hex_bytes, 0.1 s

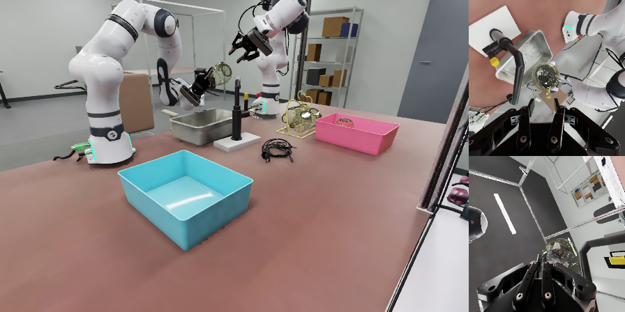R -108 90 1199, 49 -61 -62, 70 70 -13, 8. L 3 28 1192, -71 60 37, -71 -63 -32, 46. Camera 429, 0 40 91, 100 -1 0

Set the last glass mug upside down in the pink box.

7FC7FF806800800800FFF800800800800800800787
